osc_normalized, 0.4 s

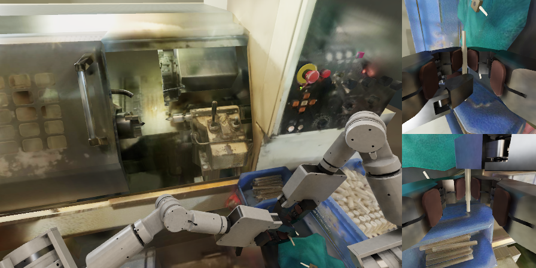R 433 -302 96, -6 25 -97, -12 96 26, 21. L 390 -321 98, 14 -87 -47, -8 47 -88, 18. Base. Camera 58 1 797, 80 0 -60, 0 -100 0

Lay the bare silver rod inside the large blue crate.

[0.000, 0.000, -0.003, 0.001, 0.001, -0.003, 0.58, -0.005, -0.003, 0.007, -0.005, 0.000, 0.000, 0.41, 0.000, 0.000, 0.000]
